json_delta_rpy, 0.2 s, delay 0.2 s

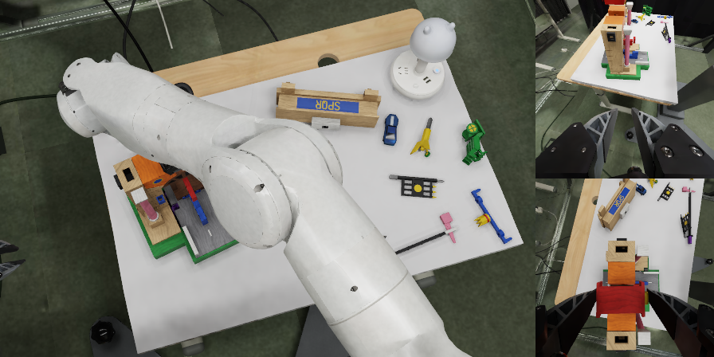R 497 19 273, 7 -26 -96, -98 -21 -1, 71. L 389 327 222, 15 -61 -78, -97 -24 0, 21. Camera 83 -37 1230, 31 -8 -95, -26 -96 0

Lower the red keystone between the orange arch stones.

{"right": {"position": {"x": -0.5, "y": 0.0, "z": -5.5}, "grip": 0.38}, "left": {"grip": 0.28}}
